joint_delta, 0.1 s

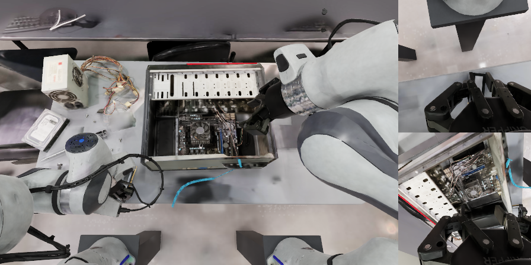R joints 51 -34 -31 -151 -2 137 -44, 396 -112 294, 15 34 -93, -92 40 0, 61. L joints 10 -7 -19 -176 -6 150 6, 196 288 15, -32 2 -95, 16 99 -3, 27. Camera 169 20 797, 33 -1 -94, 1 -100 1

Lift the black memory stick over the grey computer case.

R500500500500500500500499 L497491500504491485512473
